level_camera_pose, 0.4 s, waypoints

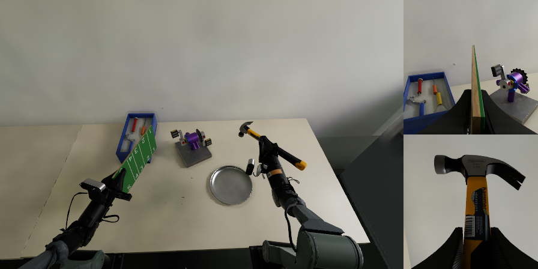R 234 613 479, -12 -1 99, 0 -100 -1, 25. L -293 642 364, 31 1 95, 95 1 -31, 6. Camera 895, 0 77 64, 100 0 0
R559653370488499599500400499025 L427661341531501595595501469006

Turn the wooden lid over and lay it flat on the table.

R559653370489499599500400499000 L428663336536506593587462468000
